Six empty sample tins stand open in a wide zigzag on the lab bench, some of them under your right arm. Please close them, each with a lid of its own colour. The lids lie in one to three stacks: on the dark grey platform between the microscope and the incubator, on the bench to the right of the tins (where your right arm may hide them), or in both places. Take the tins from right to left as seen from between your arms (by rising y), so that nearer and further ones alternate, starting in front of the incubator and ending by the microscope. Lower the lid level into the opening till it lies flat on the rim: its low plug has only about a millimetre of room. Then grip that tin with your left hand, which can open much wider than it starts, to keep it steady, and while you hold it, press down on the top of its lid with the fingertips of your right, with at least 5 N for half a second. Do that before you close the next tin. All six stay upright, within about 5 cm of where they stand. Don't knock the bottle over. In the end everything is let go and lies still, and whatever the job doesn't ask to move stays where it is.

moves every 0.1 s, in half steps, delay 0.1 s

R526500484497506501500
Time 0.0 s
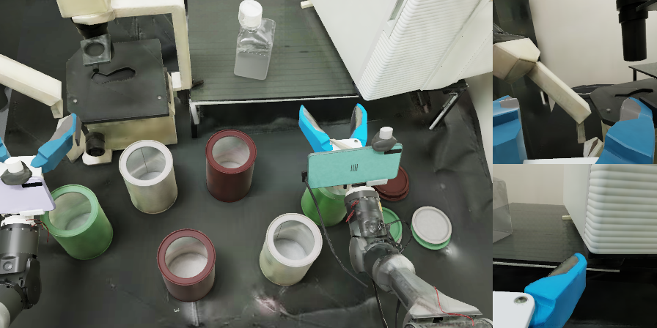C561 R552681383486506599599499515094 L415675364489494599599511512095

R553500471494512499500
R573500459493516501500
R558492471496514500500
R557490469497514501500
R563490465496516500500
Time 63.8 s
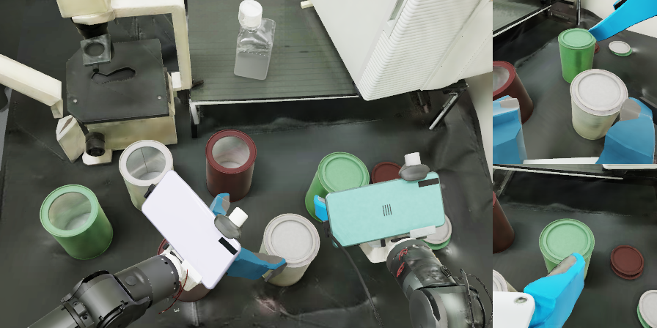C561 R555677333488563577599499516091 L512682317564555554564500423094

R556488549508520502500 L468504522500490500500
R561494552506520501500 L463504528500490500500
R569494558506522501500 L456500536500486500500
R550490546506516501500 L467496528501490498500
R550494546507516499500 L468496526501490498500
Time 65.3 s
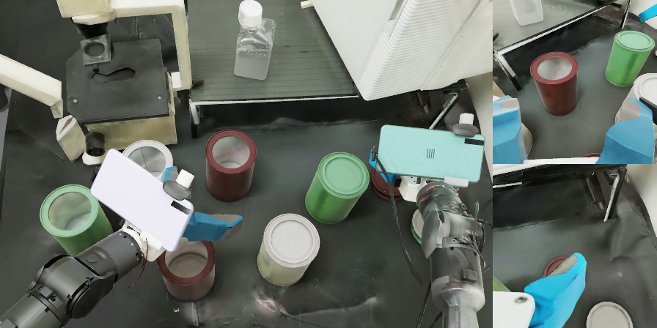C561 R588688360514562577599499483093 L492682332551554567579500439094

R539538529504508500500 L467496528504490497500
R527548518504506500500 L480498517501494498500
R518558514504504500500 L491498509
R516568513504504500500 L497498505
R513556509 L497498505
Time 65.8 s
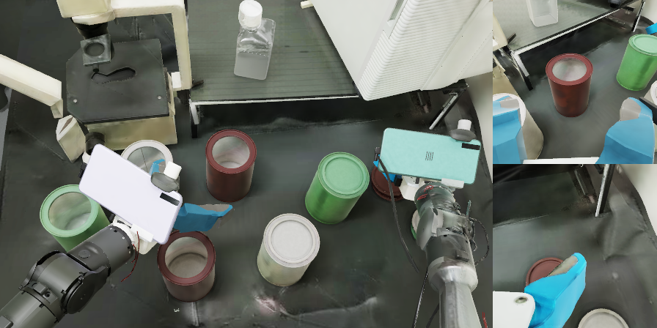C561 R594700364517562576598499479093 L488681335548552570582500443094

R511544506 L497498505
R508534506507502499500 L498498504
R506532505507502499500 L498498504
R504528502
R504522502
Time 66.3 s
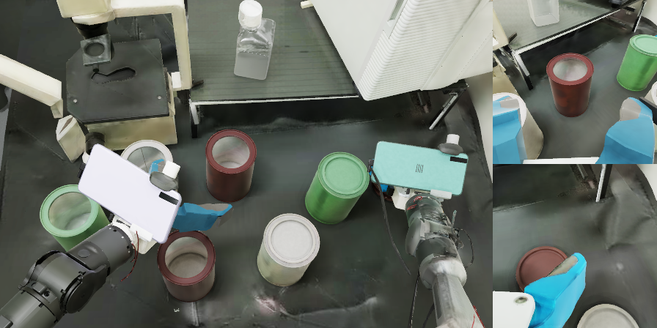C561 R595710365517562576598499478093 L488681336548552570582500443094

R504516502
R504512502
R502512501
R502512501
R502514501
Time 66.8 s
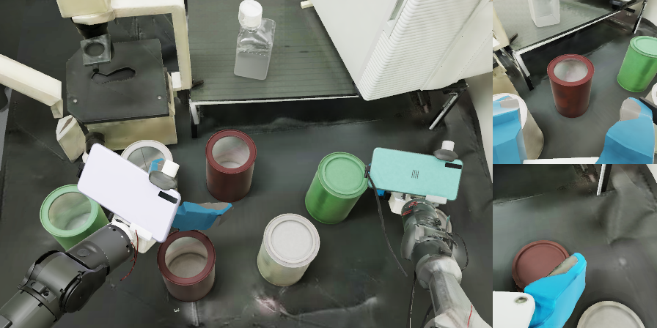C561 R595716365518562577598499478093 L488681336548552570583499444094

R502508501
hold
hold
R502496501
hold
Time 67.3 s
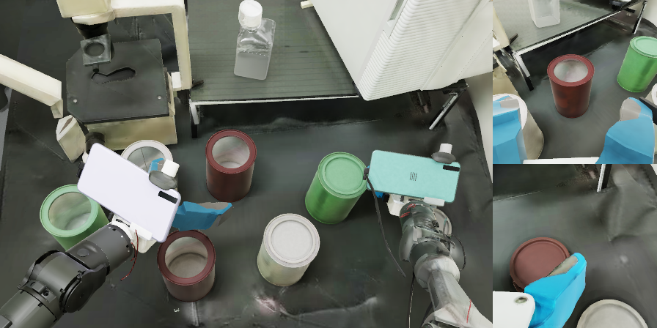C561 R595717365518561577598499478093 L488681336548552570583499444094

hold
hold
hold
hold
hold
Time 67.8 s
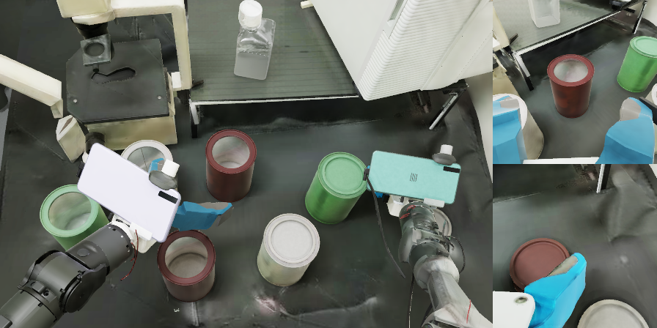C561 R595717365518561578597500477093 L488681336548552570583499444094

R503512506
R507524513
R508530515
R506528514
R504522513
R505514512
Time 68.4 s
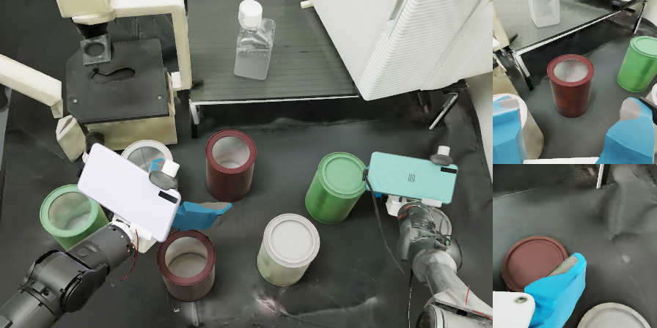C561 R596722367518561577597500477093 L488681336548552570583499444094

R504510513
R503510515
R504508518
R504504518
R503496515
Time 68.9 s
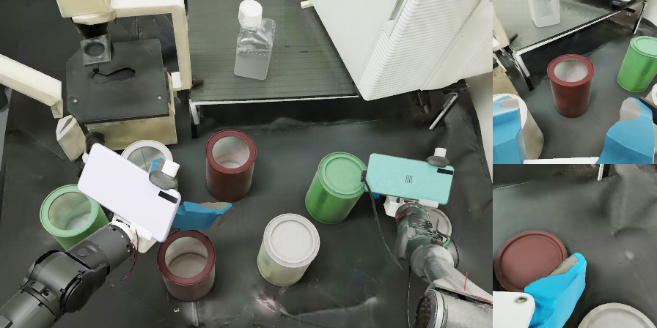C561 R597726368518562577597500477093 L488681336548552570583499444094

R502492513
R502492510
R502492510
R502492510
R501494507
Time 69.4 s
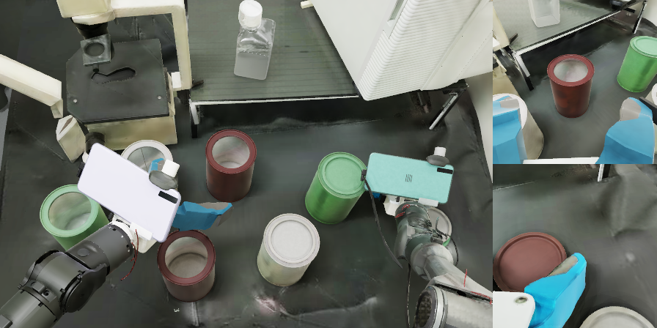C561 R597726369518561577597500477093 L488681336548552570583499444094

R500496504
hold
hold
hold
R500500500499500502483
R500500500499500502483
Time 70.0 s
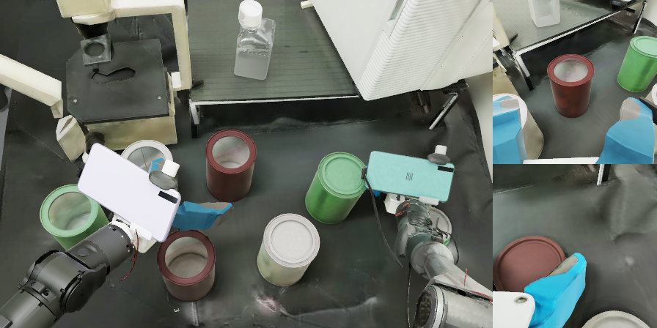C561 R597725370518560578597500477088 L488681336548552570583499444094

R498502499497500501492
R499504497497500501492
R499506497497500501492
R499504497
hold
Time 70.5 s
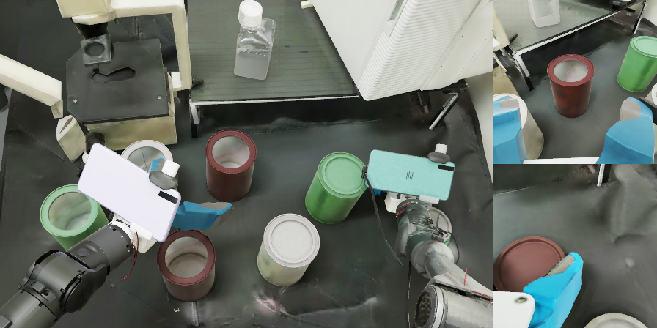C561 R597725370518560578597500477084 L488681336548552570583499444094

R500494500
R500486500
R499464497
R498444495
R499402497
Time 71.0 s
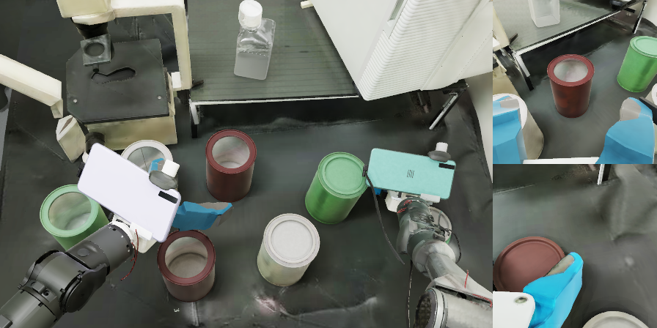C561 R597725370518562576597500477084 L488681336548552570583499444094

R500370500
R495352497
R489350494
R453372487500486500490
R419392483500472500490
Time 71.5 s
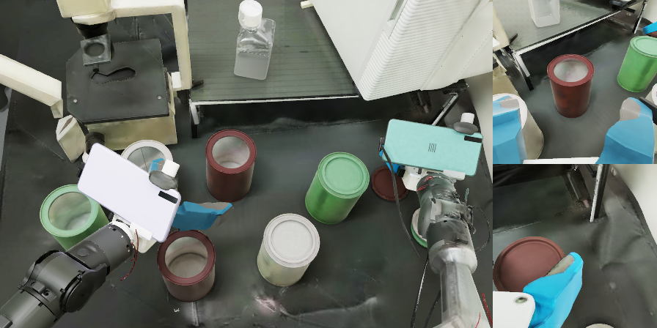C561 R597698370518561577597500477084 L488681336548552570583499444094

R398430483498464499490
R396456484500464500490
R400472484500466500490
R431480489500476500490
R431484489503476499490
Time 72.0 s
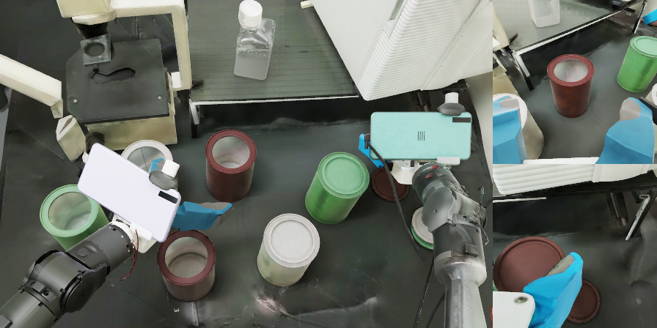C561 R579686367501562578600500499084 L488681336548552570583499444094

R424482490503472499490
R412484488503468499490
R405490484502466501490
R403490483502464501490
R407490483503464499490
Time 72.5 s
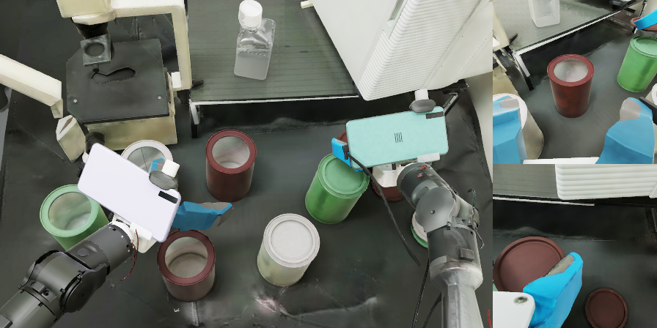C561 R564684366485562577598501518084 L488681336548552570583499444094

R405494482503464499490
R404494481503464499490
R408496482502466501490
R408498482500466500490
R405500482500464500490
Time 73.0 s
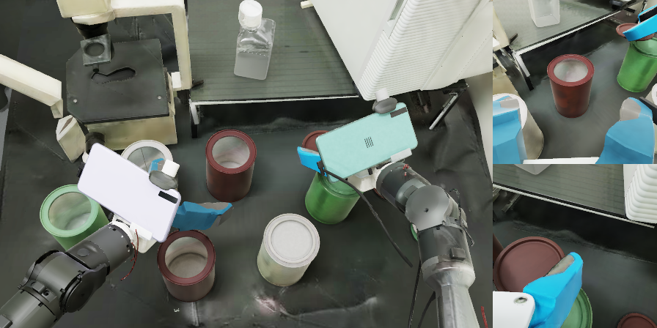C561 R546684362467561572591500541084 L488681336548552570583499444094

R408504486500466500490
R406506485500466500490
R406508485500466500490
R411506485500466500490
R437504487501476503490
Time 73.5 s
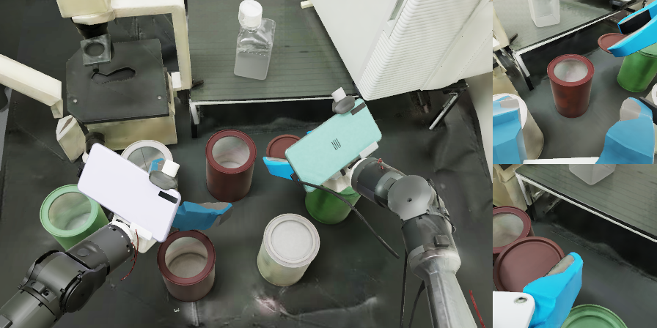C561 R528685360452562562579500561084 L488681336548552570583499444094

R445502489501480503490
R451502490501482503490
R451502490500482500490
R455502490500484500490
R462500491499488502490
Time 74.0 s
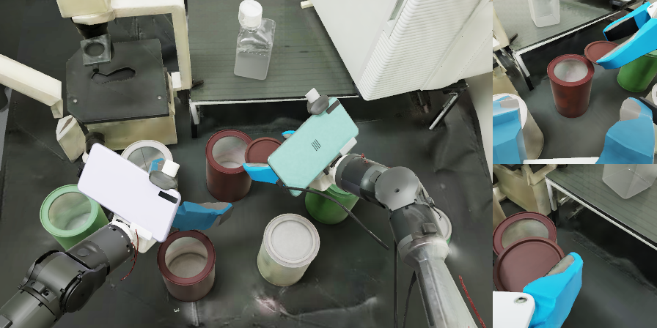C561 R519686358444561556570499571084 L488681336548552570583499444094

R468502492499490502490
R472500492499490502490
R472500492499490502490
R472500492499490502490
R472500492499490502490
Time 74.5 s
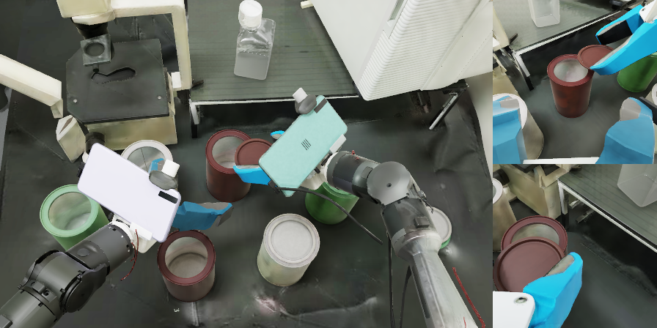C561 R514687358441562552566500575084 L488681336548552570583499444094

R479498493501494503490
R485498494
R489498494
R491500495
R494500495
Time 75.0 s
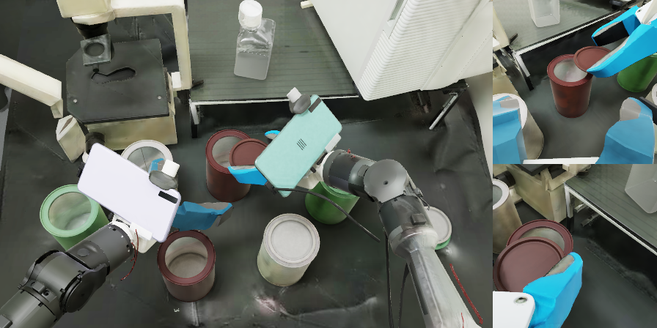C561 R512686357439561551564500577084 L488681336548552570583499444094

R494500495
R496502495
R497502496
hold
hold
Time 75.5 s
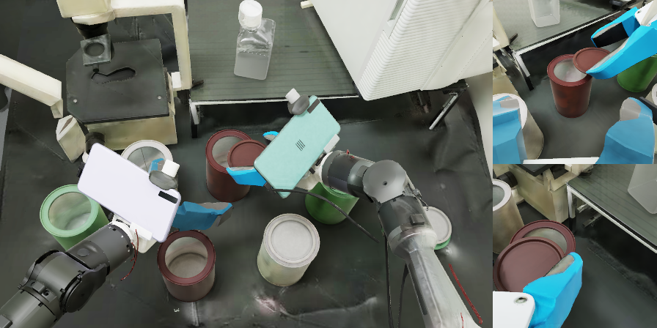C561 R511687357439561550564500577084 L488681336548552570583499444094

hold
R489502512501496498490
R480506521504496497490
R476506528504494497490
R480506530
R486502531504498500490
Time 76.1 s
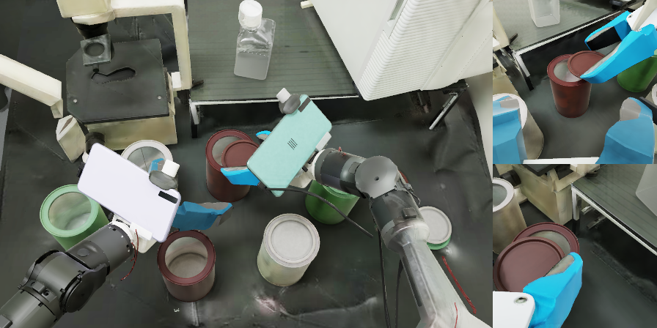C561 R508688358437561548561500579084 L488681336548552570583499444094

R489500530
R491500527
R490502524
R491504522503500499490
R493504521
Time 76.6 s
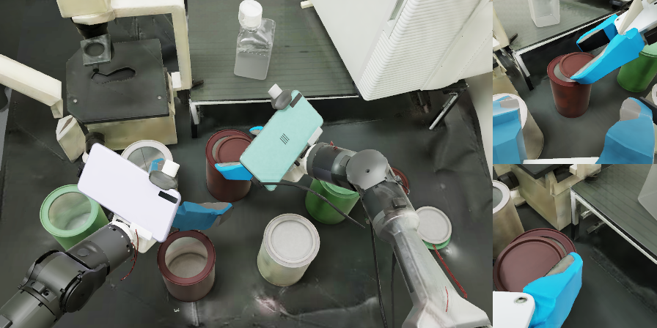C561 R505690361437561548560499580084 L488681336548552570583499444094

R497500519
R499498515
R501494512
R502494513
R502494513
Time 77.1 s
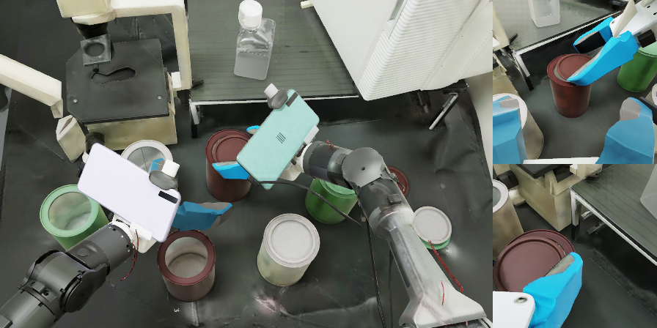C561 R504691362437561548559499580084 L488681336548552570583499444094

R502494513
R502496510
R503498506
R503500504
hold
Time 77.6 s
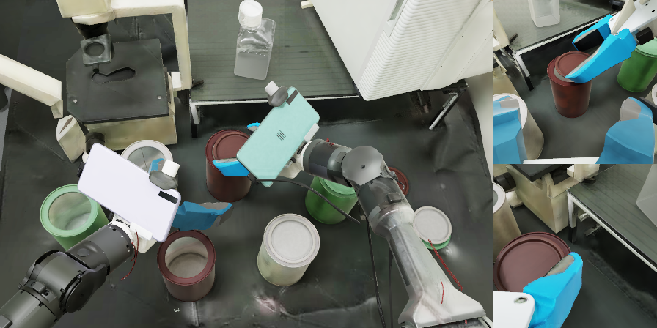C561 R504690363437561548560498580084 L488681336548552570583499444094

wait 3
R493504505
R486508511500498500490
R486510511
R486510506
R490506502
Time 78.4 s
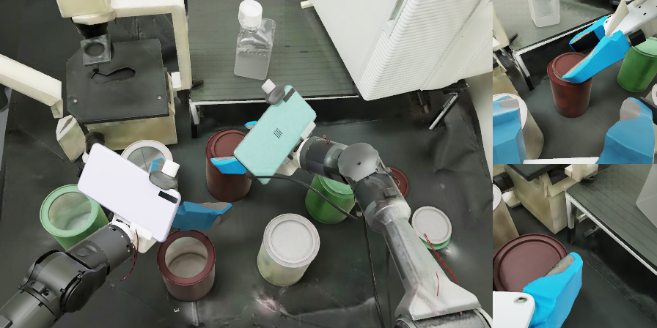C561 R503692365437561548560498580084 L488681336548552570583499444094

R493502501
R496500500
R496500498
R496498498500498500514
R496498498500498500511
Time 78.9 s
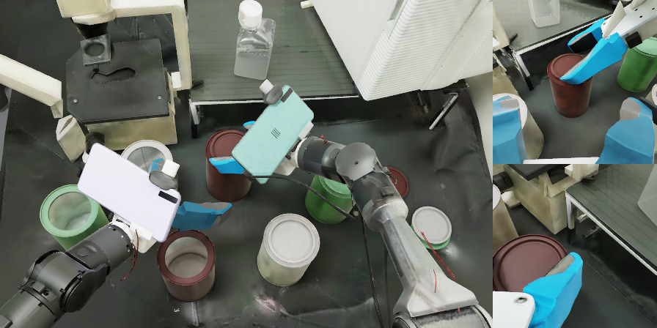C561 R502692365437561548560498580085 L488681336548552570583499444094

R496500498500498500507
R497502496
R498504495
R498502495
R497502496
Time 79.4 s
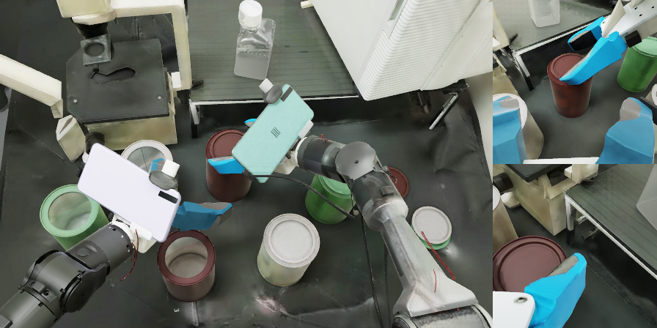C561 R502692366437560548559498580093 L488681336548552570583499444094

R497502496
R501494494 L511516522
R504484493 L522532545
R505478494 L527538557502498501500
R512478495500504500460 L530538563
R518480496500506500460 L531536566505496496500
R523480499501506498460 L530532563505496496500
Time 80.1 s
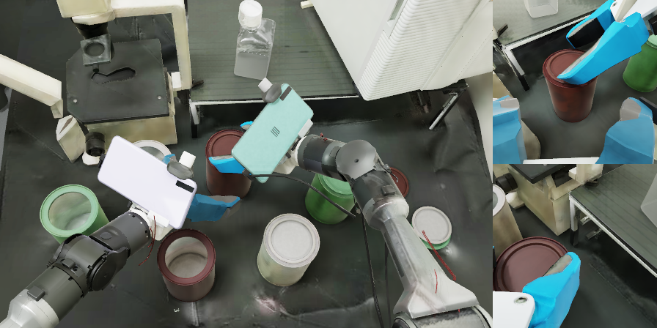C561 R502691364436561547558499581068 L492690344547554569583500444094

R520484501501504498460 L530536563504496497500
R517488502501504498460 L533540562
R512488502502504501472 L530538559
R510488503502504501491 L528530551
R510488503 L524524544
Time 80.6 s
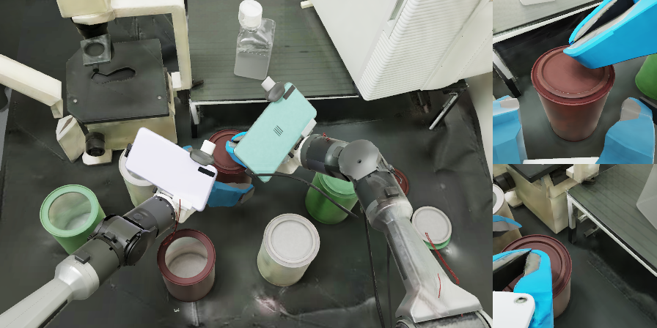C561 R503690364437562547559499580000 L499701355546555570583499445094

R510488503 L519512537506498497500
R508492502 L515506532506498497500
R506496501 L509498523
R504500500 L503492515
R504512502 L503488508503500499488
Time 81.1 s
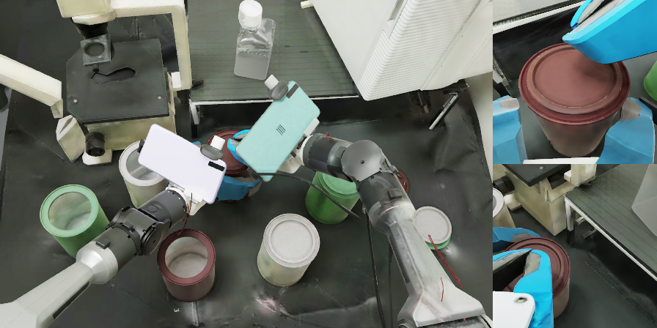C561 R504688364437561549560498580000 L503706361547554570584499445094

R502522501 L501488507503500499488
R502528501 L499488506503500499489
R501526503 L500490504503500499489
R500524504 L500490504503500499489
R500524504 L500490504
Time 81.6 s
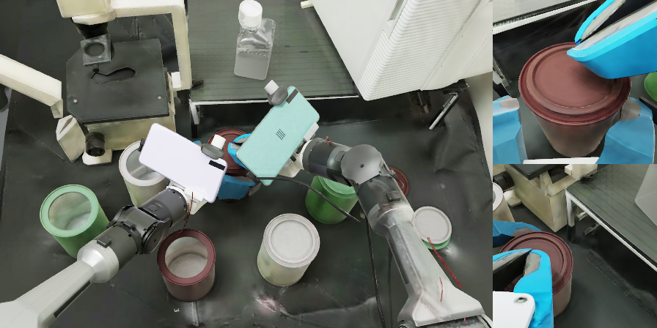C561 R504691364437561549560499580000 L503706361546554570584499445094

R502528505 L500490504
R501532503 L500490504
R502532501 L501490503
R504538500 L502492501
R504544500 L502492501
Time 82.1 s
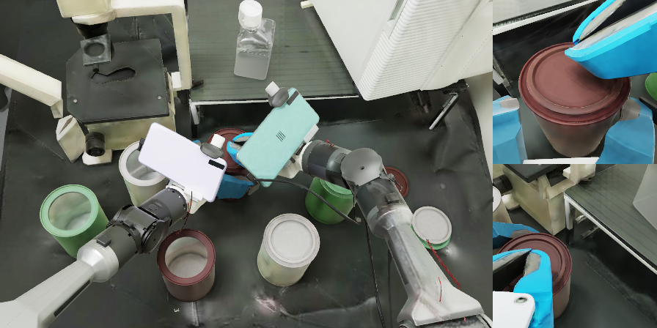C561 R504691365437559550561498579000 L502706361546554570584500445094

R504544497496498495500 L502492501
R506544497496498495500 L502492501
R505542496494498495500 L502494501
R505544496494500495500 L502494501
R505542496493500496500 L502494501
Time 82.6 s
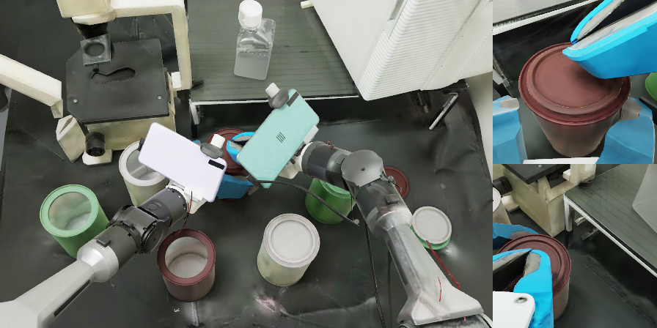C561 R503691365436558551561497579000 L502706361546554570584500445094

R506542497494500495500 L502494501
R505540496494500495500 L502494501
R505538496494500495500 L502494501
R505536496494500495500 L502494501
R506536497494500495500 L502494501
R508536497494500495500 L502496501
R506536497494500495500 L502496501
R506536497493500496500 L502496501
R506536497493500496500 L502496501
R505536496494500495500 L502496501
R505536496494500495500 L502496501
R505536496494500495500 L502496501
R506536497494500495500
R508530497494500495500 L502496501501500498514
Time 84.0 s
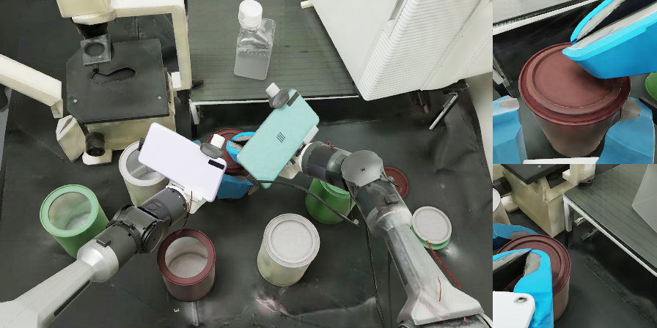C561 R503691365436557551561497579000 L502706361546554570584499445094

R506526497493500496500
R506496497494500495500
R505466496494498495500
R501462494495498497500 L499504497
R496434491 L485500481
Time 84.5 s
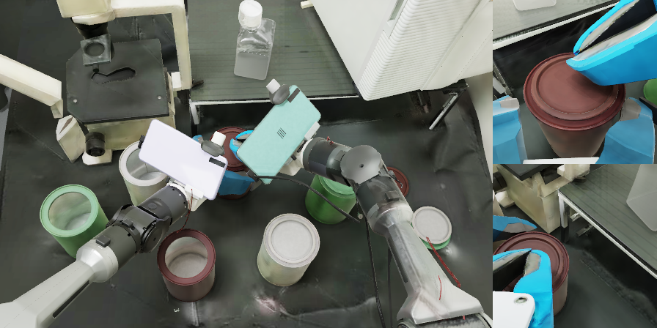C561 R505691366439561550562497579000 L503702363547551572583500445094

R491402495 L476490465494500503500
R491408500 L477496466493500505500
R494432499504500505500 L483520473490500506500
R493456496 L490546477487500507500
R493462496504500505500 L490556479485502508500
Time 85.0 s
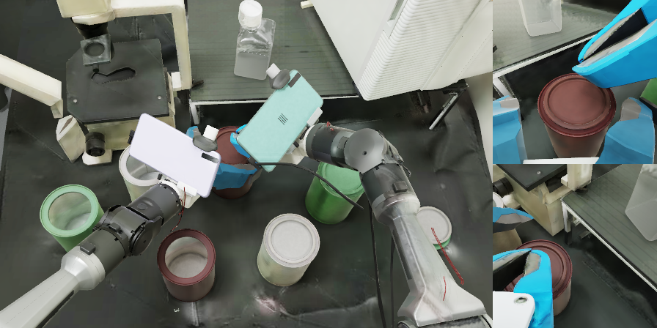C561 R505684365439563548561498580000 L502693361548546574584500446094

R492458498504500505500 L492556480486502509500
R492458498506500505500 L491552482486502509500
R492462498504498505500 L492544485490500506500
R495474497 L496532491491500504500
R496482498 L492490489
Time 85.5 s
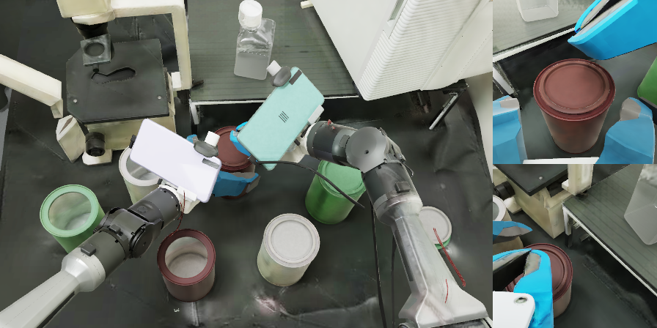C561 R505682365439563548561498580000 L501697359548550572583500445094

R498492499 L488452485
R500496500 L487432486
R531494501501512503500 L485420485506500497500
R561492500501522503500 L485426481506500497500
R583492500499528502500 L482436475
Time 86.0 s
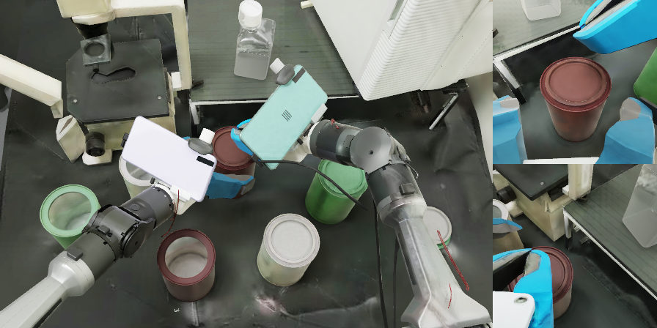C561 R507679364438561550562498579000 L498692355546554570584499445094

R564498506500522500500 L488456480
R569502506501524498540 L480468478
R579504505499528497540 L472476472
R592502505499532497540 L462480465502498501500
R569504506501524498540 L472486476
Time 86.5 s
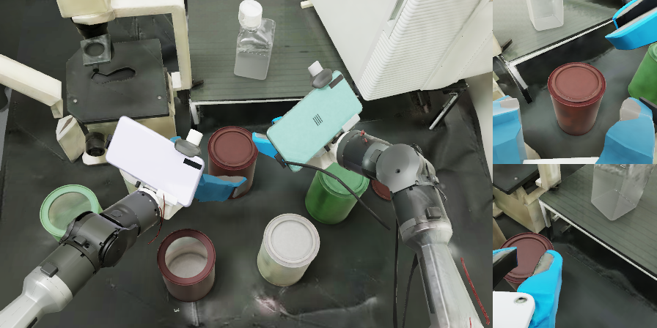C561 R518676364445560558573500569032 L494685351547553571584499445094

R569504506501524498540 L469490477
R579506505501528498531 L460492473500496500500
R590504504499532497514 L454494467500494500500
R597506505501534498500 L453492464500494500500
R599508504501534498500 L451492463500494500500
